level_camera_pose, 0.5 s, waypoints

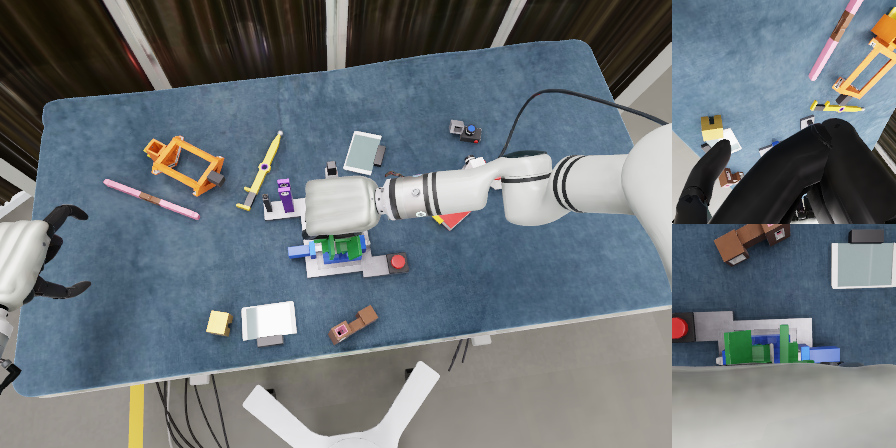R -9 655 231, -7 96 -27, -99 -10 -9, 5, tips -14 100 100, -34 109 130, -30 86 77, -42 86 60, -61 81 54. L -353 571 177, 48 82 31, -4 -34 94, 84, tips 16 77 130, 33 148 143, 31 83 84, 45 84 67, 61 81 58. Camera 760, 0 93 36, 100 0 0
R498664308493596473401490491005t500500500i500500500m500500500r500500500l500500500 L412643294548582531496466594084t500500500i500500500m500500500r500500500l500500500

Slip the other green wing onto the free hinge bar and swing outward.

R500665309504597474401501488000 L406645293542583538496460592091
